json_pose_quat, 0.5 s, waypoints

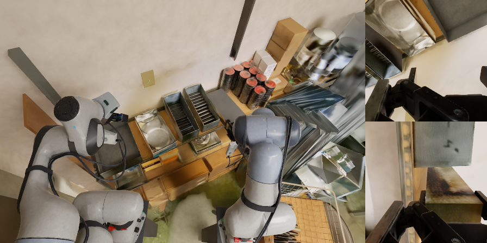R 578 -249 58, 85 52 -9, 8 5 100, 69. L 349 333 401, 48 0 -88, 1 100 1, 88. Camera -84 13 1117, 53 2 -85, 8 -100 2
{"right": {"position": [0.578, -0.249, 0.058], "rotation": [0.331, 0.361, 0.644, 0.587], "gripper": 0.069}, "left": {"position": [0.349, 0.333, 0.401], "rotation": [0.246, 0.005, 0.969, 0.003], "gripper": 0.088}}

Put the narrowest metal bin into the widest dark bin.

{"right": {"position": [0.596, -0.269, 0.200], "rotation": [0.185, 0.435, 0.759, 0.448], "gripper": 0.029}}
